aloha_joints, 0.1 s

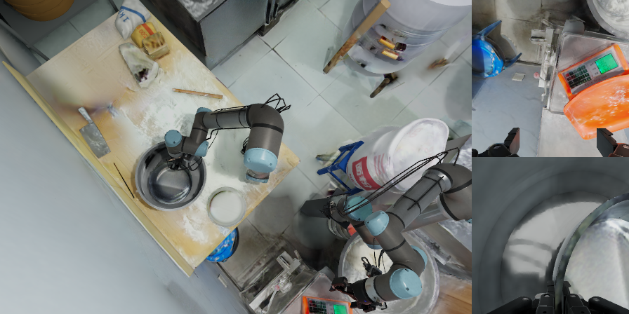R joints 24 -87 130 -135 -76 12, 351 -568 67, 24 7 -97, 94 21 25, 10. L joints 71 -127 111 -103 -83 -15, 374 322 431, 50 -3 -87, 3 100 -2, 88. Camera 358 -181 1541, -15 -11 -98, -61 79 0
[1.246, -2.217, 1.944, -1.805, -1.443, -0.262, 1.00, 0.419, -1.523, 2.274, -2.358, -1.320, 0.201, 0.12]

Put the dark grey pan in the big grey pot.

[1.246, -2.217, 1.944, -1.805, -1.443, -0.262, 1.00, 0.417, -1.495, 2.286, -2.391, -1.316, 0.200, 0.29]
